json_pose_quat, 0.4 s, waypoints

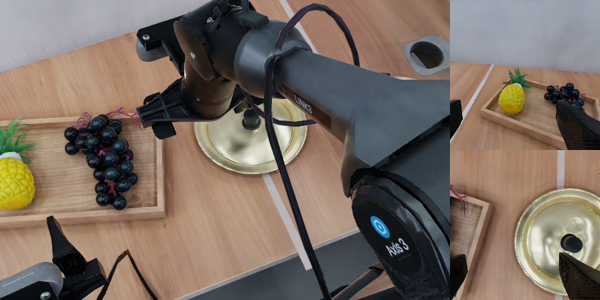R 300 -79 96, 24 4 -97, 5 -100 -2, 91. L 180 166 153, 96 7 -28, 9 -99 6, 92. Camera -30 8 654, 43 -16 -89, -34 -94 0
{"right": {"position": [0.300, -0.079, 0.096], "rotation": [0.015, -0.992, -0.025, -0.122], "gripper": 0.091}, "left": {"position": [0.180, 0.166, 0.153], "rotation": [0.005, -0.797, -0.053, -0.601], "gripper": 0.092}}

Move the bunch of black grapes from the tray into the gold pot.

{"right": {"position": [0.280, 0.058, 0.112], "rotation": [0.033, -0.997, -0.052, -0.051], "gripper": 0.092}}
